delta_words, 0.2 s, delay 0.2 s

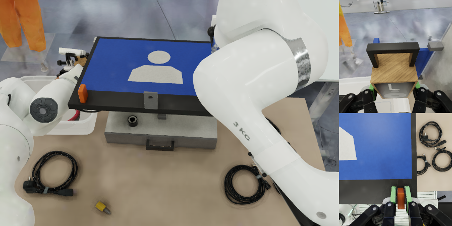R 120 544 432, 1 98 21, 100 1 -7, 14. L -297 807 753, 7 49 87, 100 0 -8, 57. Camera 1009, 0 82 58, 100 0 0

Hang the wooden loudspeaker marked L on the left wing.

R close 14 L down 10 tipaway 0 close 41
